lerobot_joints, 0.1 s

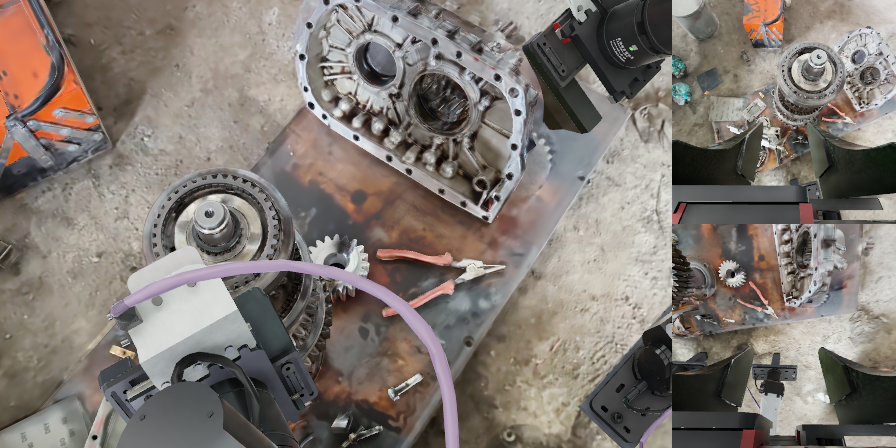R joints -10 86 110 -86 -6 -10, 281 -248 418, 48 2 -88, 3 -100 0, 87. L joints 9 76 113 -70 19 11, 299 208 525, 84 -20 -51, -22 -97 2, 59. Camera 152 217 1049, 28 -26 -92, -69 -73 0
{"right_j1.pos": -10.3, "right_j2.pos": 85.9, "right_j3.pos": 110.1, "right_j4.pos": -86.1, "right_j5.pos": -5.9, "right_j6.pos": -10.5, "right_grip.pos": 100, "left_j1.pos": 9.1, "left_j2.pos": 75.7, "left_j3.pos": 112.8, "left_j4.pos": -69.6, "left_j5.pos": 19.5, "left_j6.pos": 10.6, "left_grip.pos": 67}

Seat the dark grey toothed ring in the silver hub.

{"right_j1.pos": -10.3, "right_j2.pos": 85.9, "right_j3.pos": 110.1, "right_j4.pos": -86.1, "right_j5.pos": -5.9, "right_j6.pos": -10.5, "right_grip.pos": 100, "left_j1.pos": 9.4, "left_j2.pos": 74.9, "left_j3.pos": 113.0, "left_j4.pos": -69.2, "left_j5.pos": 20.0, "left_j6.pos": 11.4, "left_grip.pos": 68}
